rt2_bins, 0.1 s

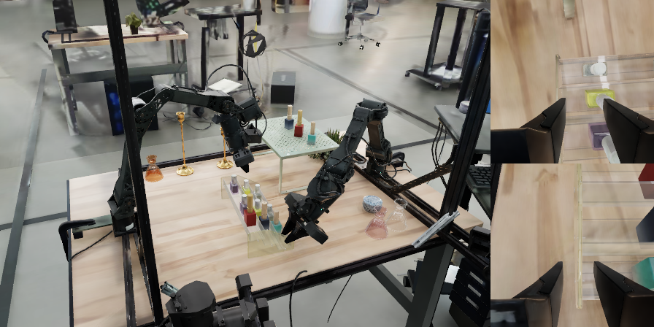R -251 38 55, 6 70 -71, 100 -8 -1, 25. L 35 54 131, -5 -30 -95, -99 15 1, 31. Camera -1062 483 789, 82 -32 -48, -37 -93 0

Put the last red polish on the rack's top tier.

0 128 126 131 128 128 128 173 135 142 129 118 129 133 153
